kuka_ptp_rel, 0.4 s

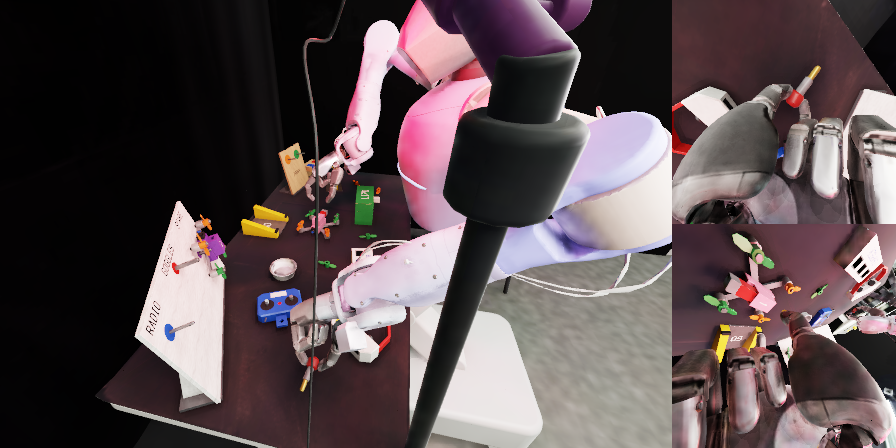R joints 128 -17 -67 115 -33 -44 -20, 417 -53 112, 6 35 -94, -98 19 1, 42, tips -55 -63 201, -51 -114 201, -28 -74 101, -8 -76 93, 11 -84 84. L joints 51 -95 5 104 -144 0 -7, 328 501 51, 12 50 -86, 98 -22 0, 20, tips -46 81 193, -45 110 193, -28 79 96, -7 80 91, 13 87 82. Camera 236 816 597, 12 -82 -55, -99 -15 0

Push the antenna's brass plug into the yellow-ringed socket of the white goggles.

R: PTP_REL {A1 2.62, A2 -3.03, A3 -3.60, A4 3.21, A5 -2.55, A6 -0.06, A7 2.86}
R: GRIP(44.3)
L: PTP_REL {A1 0.61, A2 -1.52, A3 0.62, A4 0.05, A5 5.36, A6 -2.24, A7 3.23}
L: GRIP(12.4)
